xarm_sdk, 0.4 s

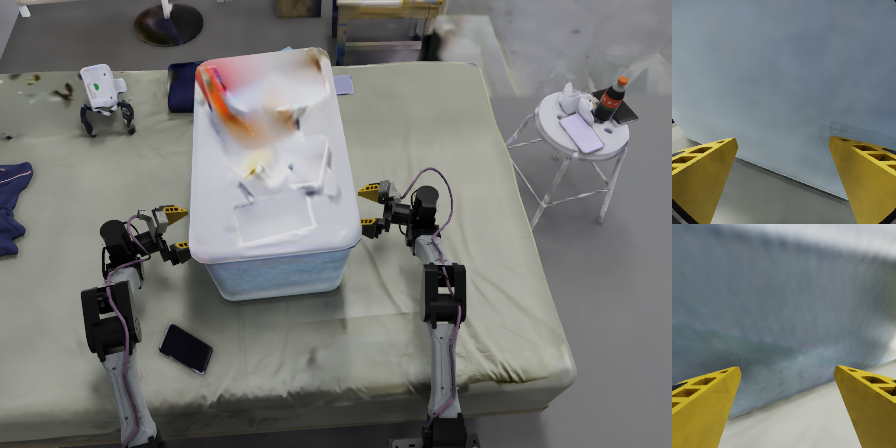R 607 -186 140, 24 97 0, 97 -24 -4, 94. L 556 257 153, 37 -93 0, -93 -37 2, 94. Camera -245 -8 1354, 55 -8 -83, -8 -100 4
right.set_servo_cartesian([606.8, -186.3, 140.4, -95.7, -87.4, -8.5])
right.set_gripper_position(842)
left.set_servo_cartesian([556.2, 257.2, 152.7, 82.8, -88.7, 28.9])
left.set_gripper_position(850)

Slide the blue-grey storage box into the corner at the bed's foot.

right.set_servo_cartesian([607.1, -187.2, 149.9, -90.3, -88.5, -13.8])
right.set_gripper_position(850)
left.set_servo_cartesian([556.2, 257.3, 152.8, 82.8, -88.7, 29.0])
